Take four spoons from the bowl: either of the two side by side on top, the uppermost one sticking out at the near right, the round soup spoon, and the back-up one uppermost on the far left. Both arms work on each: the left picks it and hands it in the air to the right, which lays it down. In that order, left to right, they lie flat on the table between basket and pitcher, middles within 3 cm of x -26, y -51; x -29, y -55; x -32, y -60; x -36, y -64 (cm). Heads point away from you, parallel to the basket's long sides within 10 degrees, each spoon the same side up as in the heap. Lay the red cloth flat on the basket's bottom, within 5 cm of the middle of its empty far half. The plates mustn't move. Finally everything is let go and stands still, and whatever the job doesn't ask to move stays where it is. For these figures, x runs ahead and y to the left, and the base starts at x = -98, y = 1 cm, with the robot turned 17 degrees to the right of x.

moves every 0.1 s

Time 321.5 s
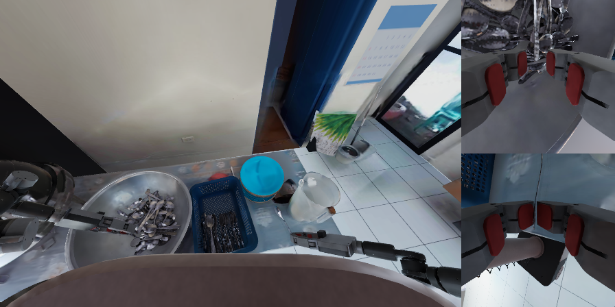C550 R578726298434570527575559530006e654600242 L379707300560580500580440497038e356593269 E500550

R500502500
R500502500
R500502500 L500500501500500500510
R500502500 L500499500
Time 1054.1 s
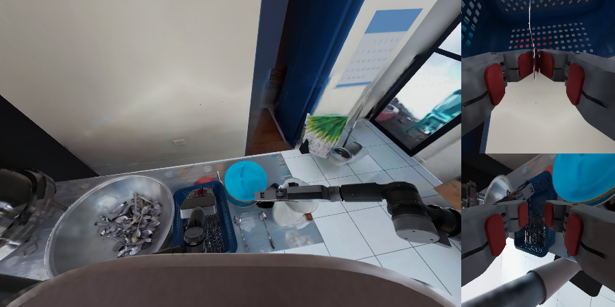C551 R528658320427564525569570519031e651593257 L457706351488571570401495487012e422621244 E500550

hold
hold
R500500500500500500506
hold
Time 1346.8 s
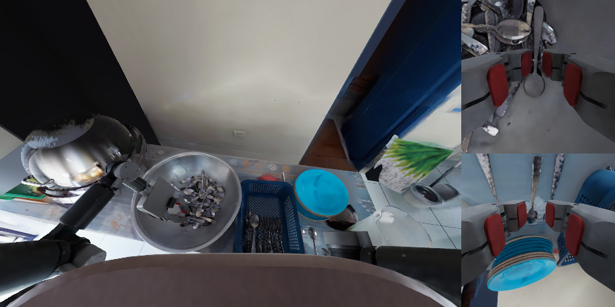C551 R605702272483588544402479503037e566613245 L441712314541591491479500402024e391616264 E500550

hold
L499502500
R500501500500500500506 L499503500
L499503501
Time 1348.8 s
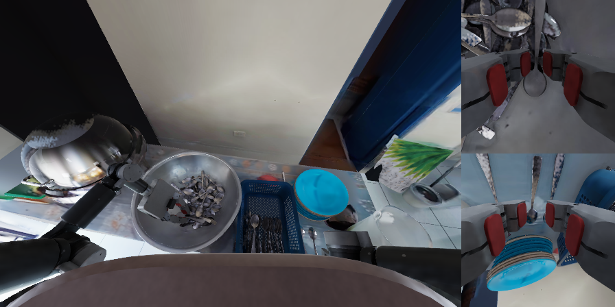C551 R605702272482588544402479503035e566613245 L440716314541591491479500402025e391616265 E500550

L500503500
L499502500
R500501500500500500505 L500502501
L500503500
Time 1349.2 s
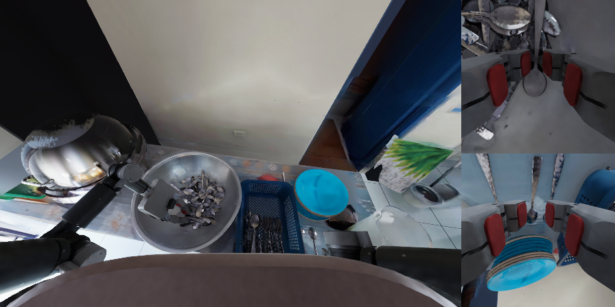C551 R605702272482588544402479503033e566613245 L439717314541591491479500402023e391616265 E500550

L500503500
L500503500
L500502500
L500502500
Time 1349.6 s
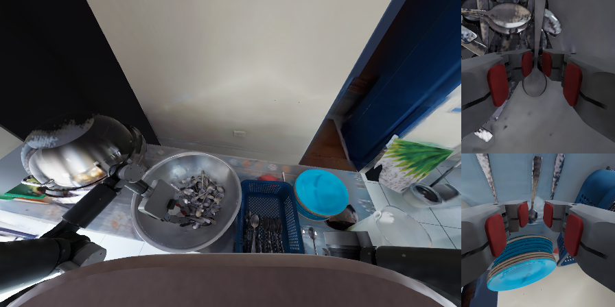C551 R605702272482588544402479503033e566613245 L439718314541591491479500402022e391616265 E500550

L500503500
L500503500
L500502500
L500503500
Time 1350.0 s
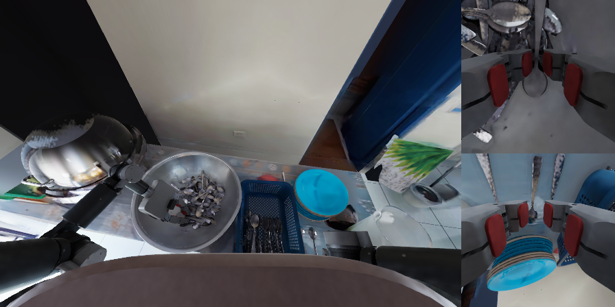C551 R605702272482588544402479503030e566613245 L439719315541591491479500402024e391615265 E500550

R500500500500500500506 L500503500
L500500500
L500500500
R500501500500500500507
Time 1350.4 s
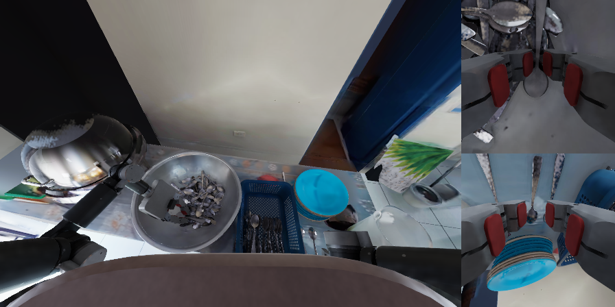C551 R605702272483588544402479503036e566613245 L439719315541591491479500402024e391615265 E500550

L500500500
L499499500
hold
hold
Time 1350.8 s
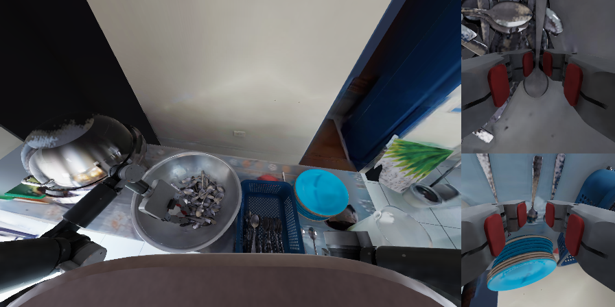C551 R605702272483588544402479503037e566613245 L439719315541591491479500402024e391615265 E500550

hold
hold
hold
hold
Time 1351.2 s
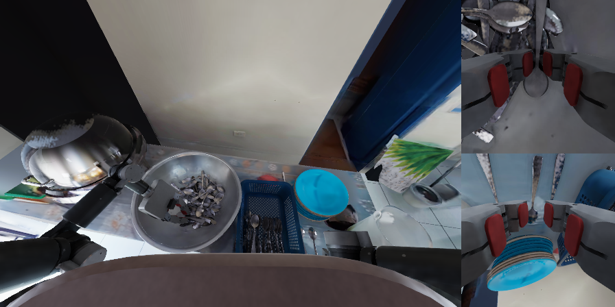C551 R605702272483588544402479503032e566613245 L439719315541591491479500402024e391615265 E500550

hold
hold
hold
hold
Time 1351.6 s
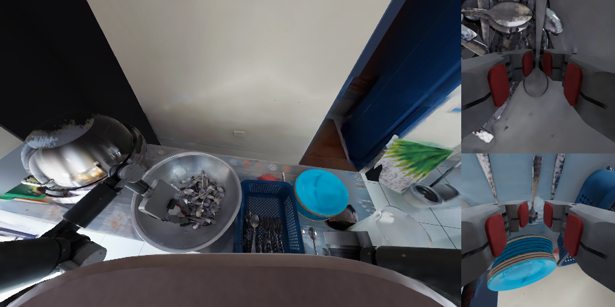C551 R605702272483588544402479503030e566613245 L439719315541591491479500402024e391615265 E500550

R500500500500500500505
hold
hold
R500500500500500500506
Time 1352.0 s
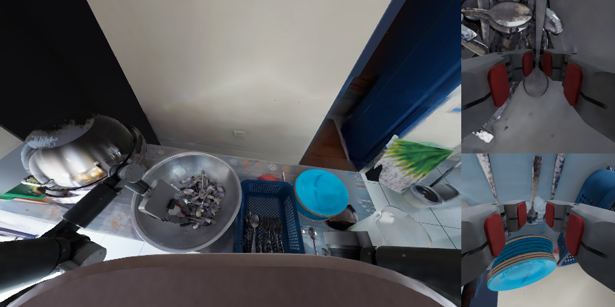C551 R605702272483588544402479503036e566613245 L439719315541591491479500402024e391615265 E500550

hold
hold
R500501499500500500505
hold
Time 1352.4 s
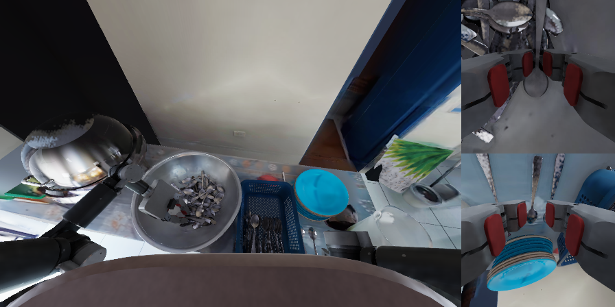C551 R605702272483588544402479503034e566613245 L439719315541591491479500402024e391615265 E500550

hold
hold
R500500500500500500505
hold
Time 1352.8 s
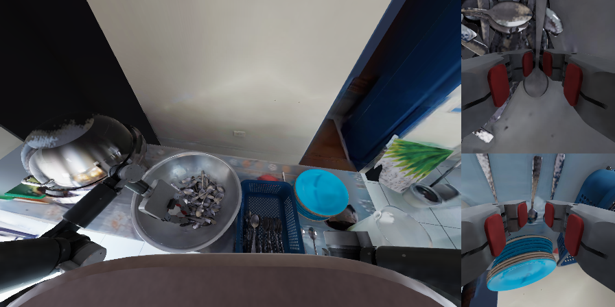C551 R605702272482588544402479503034e566613245 L439719315541591491479500402024e391615265 E500550

hold
R500500500500500500506
hold
hold
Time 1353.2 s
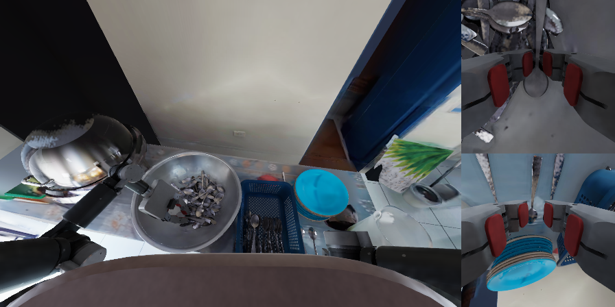C551 R605702272482588544402479503031e566613245 L439719315541591491479500402024e391615265 E500550

hold
hold
hold
hold
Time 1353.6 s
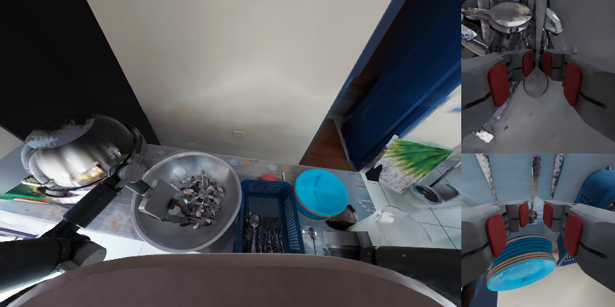C551 R605702272482588544402479503029e566613245 L439719315541591491479500402024e391615265 E500550

R500501500500500500507
hold
hold
R500500500500500500505
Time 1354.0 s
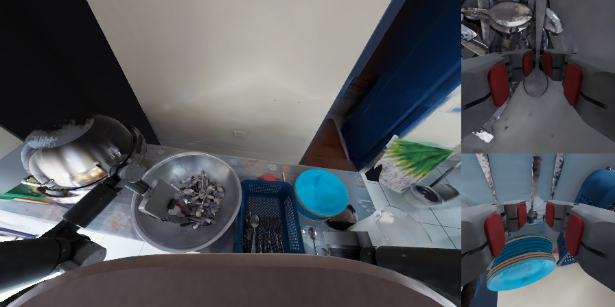C551 R605702272482588544402479503037e566613245 L439719315541591491479500402024e391615265 E500550

hold
hold
L501500500500500500494
L501500500500500500494
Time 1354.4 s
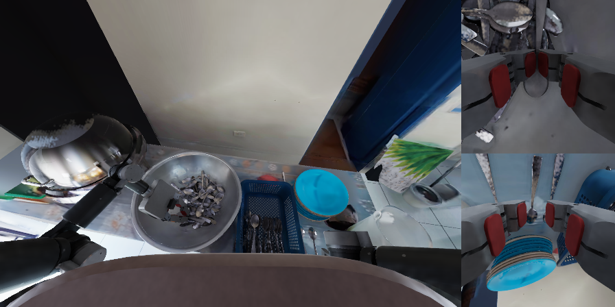C551 R605702272482588544402479503034e566613245 L439718315541591491479500402015e391615265 E500550

L500501500
L500501500
L501501500500500500496
L501501500500500500494
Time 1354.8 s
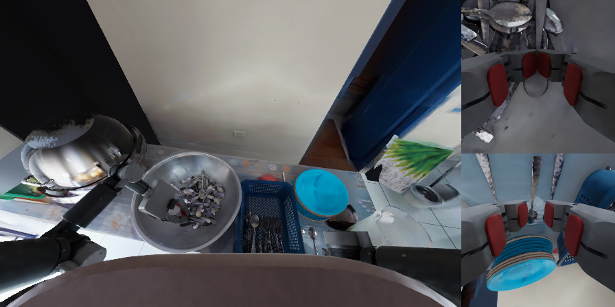C551 R605702272482588544402479503033e566613245 L439719315541591491479500402008e391615265 E500550

L500501500500500500509
R500501500500500500506
L500501500500500500505
hold
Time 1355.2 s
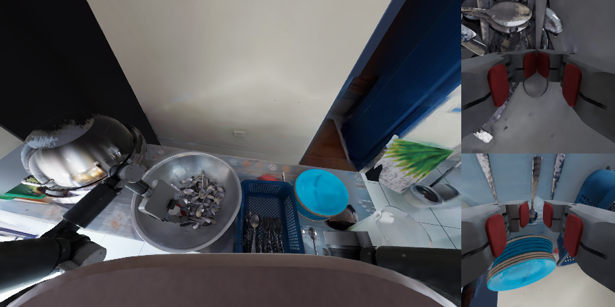C551 R605702272482588544402479503032e566613245 L439719315541591491479500402010e391615265 E500550

R500500500500500500508
hold
hold
hold
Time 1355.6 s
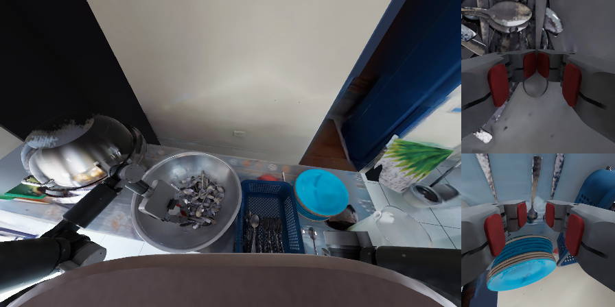C551 R605702272482588544402479503036e566613245 L439719315541591491479500402010e391615265 E500550

hold
hold
hold
R499501500500500500506
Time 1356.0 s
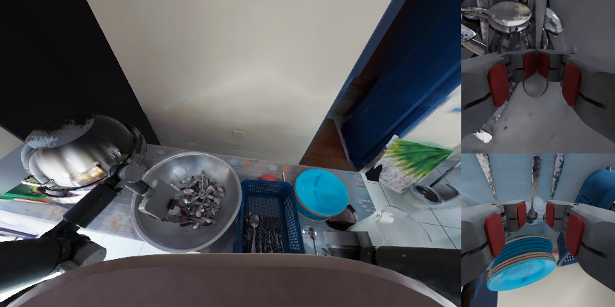C551 R605702272482588544402479503036e566613245 L439719315541591491479500402010e391615265 E500550

hold
hold
R500500500500500500506
hold
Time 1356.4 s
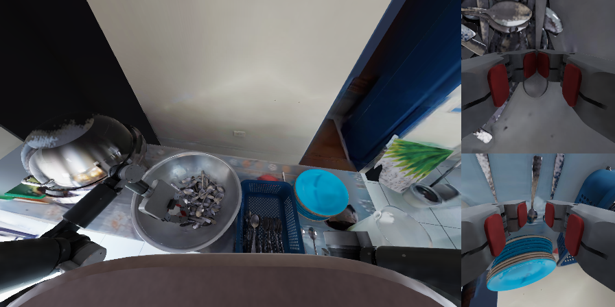C551 R605702272482588544402479503036e566613245 L439719315541591491479500402010e391615265 E500550

hold
R500500500500500500506
hold
hold
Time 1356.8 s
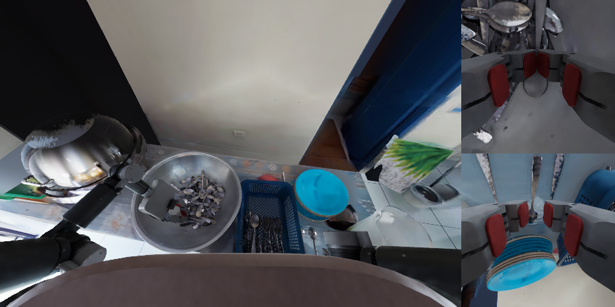C551 R605702272482588544402479503030e566613245 L439719315541591491479500402010e391615265 E500550

hold
hold
hold
hold
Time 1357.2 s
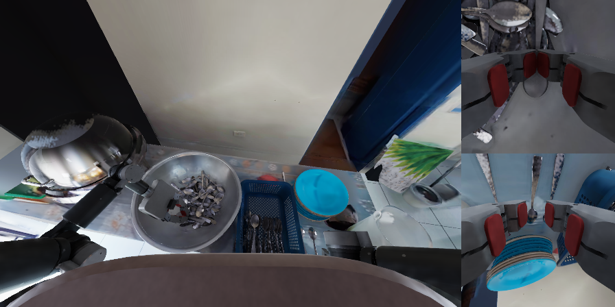C551 R605702272482588544402479503036e566613245 L439719315541591491479500402010e391615265 E500550

hold
hold
hold
R500501500500500500506
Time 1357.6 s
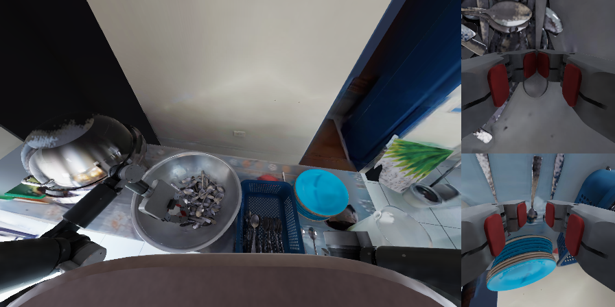C551 R605702272482588544402479503037e566613245 L439719315541591491479500402010e391615265 E500550

hold
hold
hold
hold
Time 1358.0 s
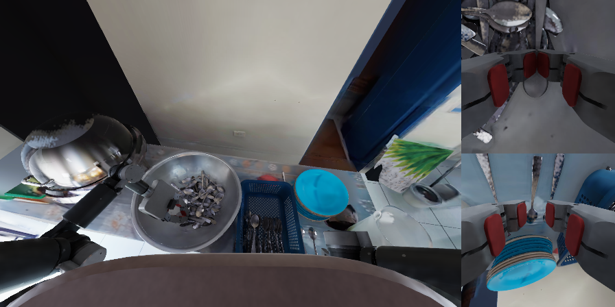C551 R605702272482588544402479503035e566613245 L439719315541591491479500402010e391615265 E500550

hold
hold
R500500500500500500505
hold
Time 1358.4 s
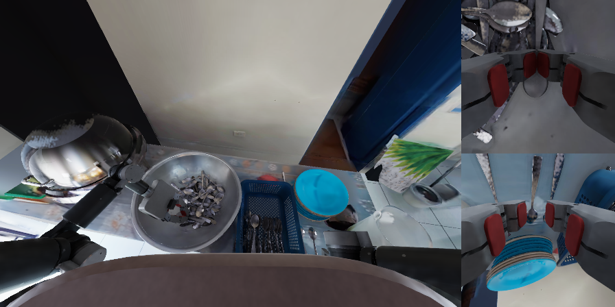C551 R605702272482588544402479503036e566613245 L439719315541591491479500402010e391615265 E500550

hold
hold
hold
hold
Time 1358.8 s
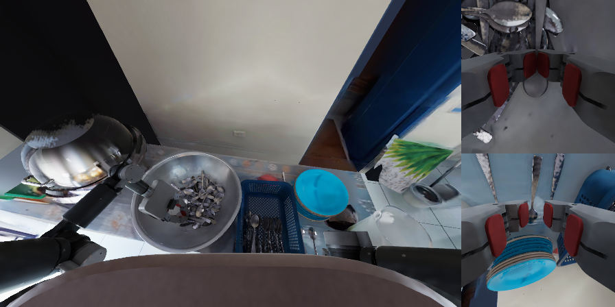C551 R605702272482588544402479503033e566613245 L439719315541591491479500402010e391615265 E500550

hold
hold
L499500500
L498500500
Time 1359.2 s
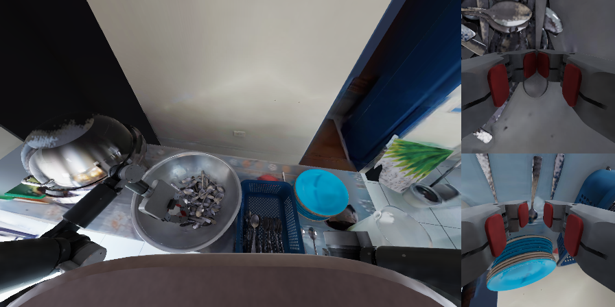C551 R605702272482588544402479503034e566613245 L439719315541591491479500402010e391615265 E500550

R500501500500500500506 L497501500
L497501500
L498500500
L498500500
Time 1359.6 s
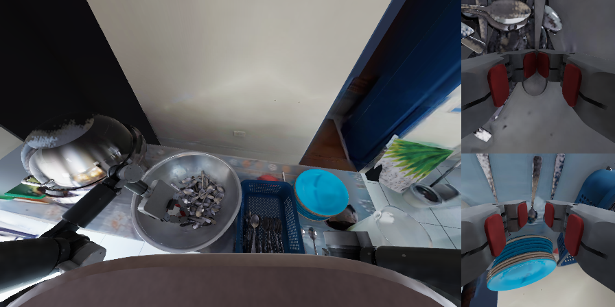C551 R605702272483588544402479503034e566613245 L438719315541591491479500402010e391615265 E500550

L498500500
L498500501
L497501501
L497501500
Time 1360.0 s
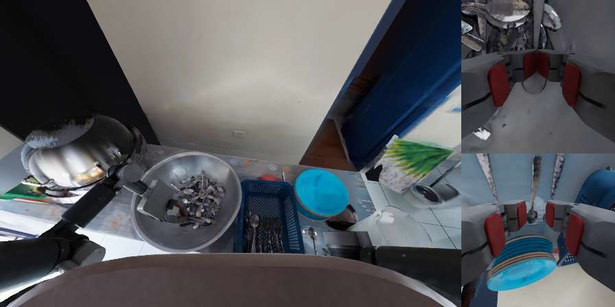C551 R605702272483588544402479503036e566613245 L437719314541591491479500402010e390615265 E500550

L497500500
L497500500
R500500500500500500506 L497500500
hold
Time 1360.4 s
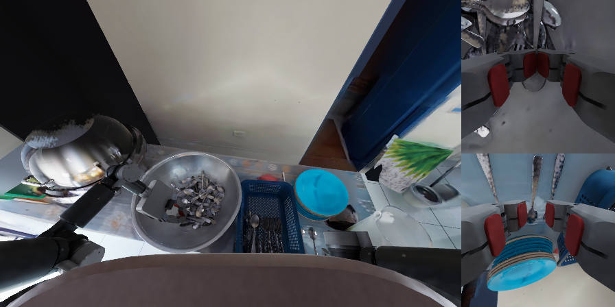C551 R605702272483588544402479503033e566613245 L436719314541591491479500402010e390615265 E500550

L498500500
R500500500500500500505 L498501500
L498501501
L497500501
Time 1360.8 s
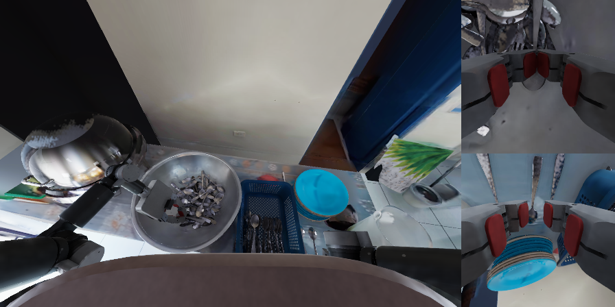C551 R605702272483588544402479503032e566613245 L436719315541591491479500402010e389615265 E500550

L497500500
L497500500
hold
L498500500
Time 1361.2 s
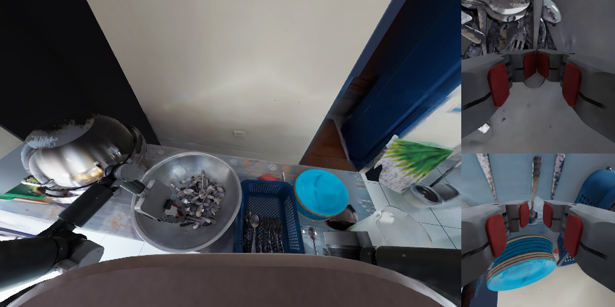C551 R605702272483588544402479503032e566613245 L435719315541591491479500402010e389615265 E500550

R501501500500500500507 L498501500
L497501500
L497500500
R500500500500500500507 L497500500
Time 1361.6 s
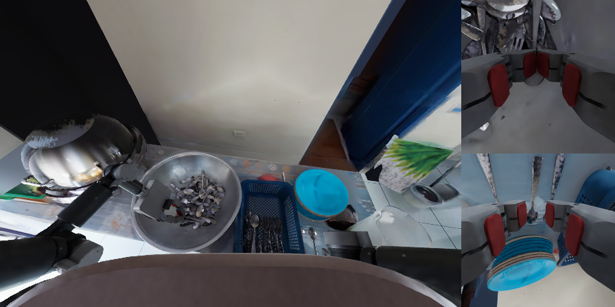C551 R605702272483588544402479503036e566613245 L434719315541591491479500402010e388615265 E500550

L498500501
hold
R500501500500500500505 L498500500
L497501500
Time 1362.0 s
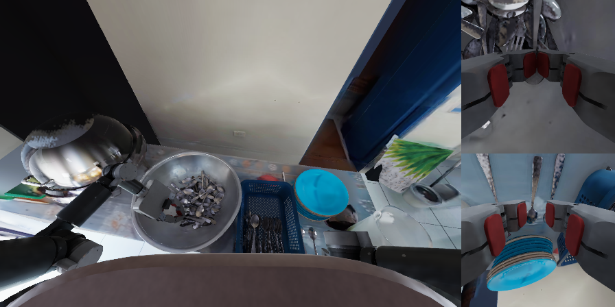C551 R605702272483588544402479503037e566613245 L433719315541591491479500402010e388614265 E500550

L497501501
L497500500
L497500500
L497500500
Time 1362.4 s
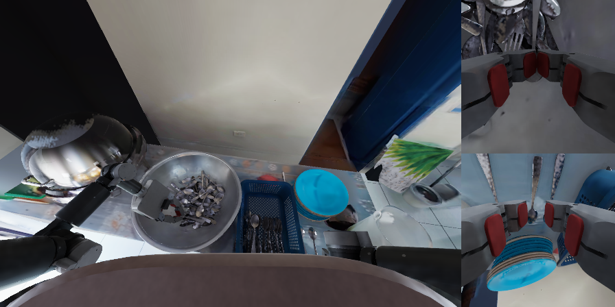C551 R605702272483588544402479503032e566613245 L432719315541591491479500402010e387614265 E500550

hold
R500500500500500500505 L499500500
L498501500
L497501501
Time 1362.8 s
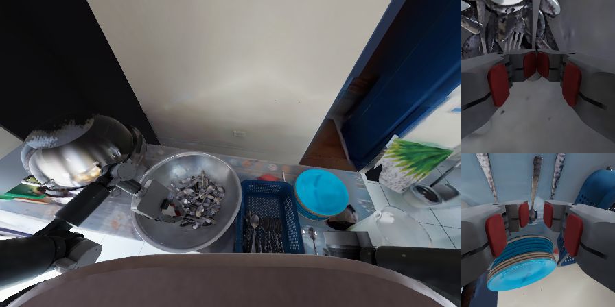C551 R605702272483588544402479503032e566613245 L431719315541591491479500402010e387614266 E500550

L497500501
L497500500
L497500500
hold
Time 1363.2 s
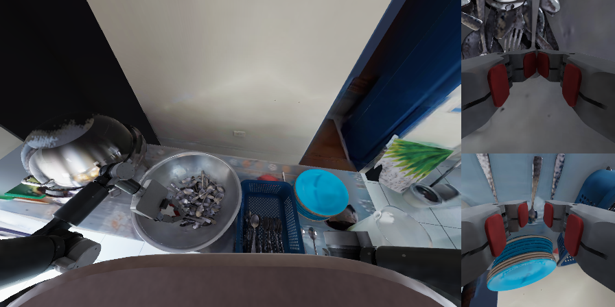C551 R605702272483588544402479503034e566613245 L430719315541591491479500402010e386614266 E500550

R500500500500500500505
L498500500
L497500500
R500501500500500500507 L497500501
